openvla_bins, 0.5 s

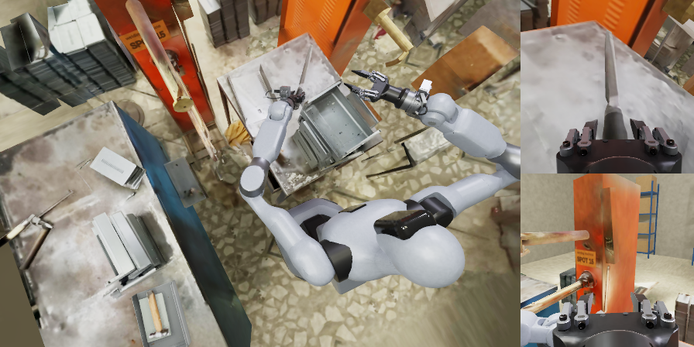R 314 -331 916, -85 -46 26, 50 -85 15, 56. L 196 -410 1331, 39 -53 75, 92 19 -34, 48. Camera 1267, 0 -17 -99

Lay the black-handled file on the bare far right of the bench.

128 128 128 128 128 128 160 112 143 75 129 128 124 142
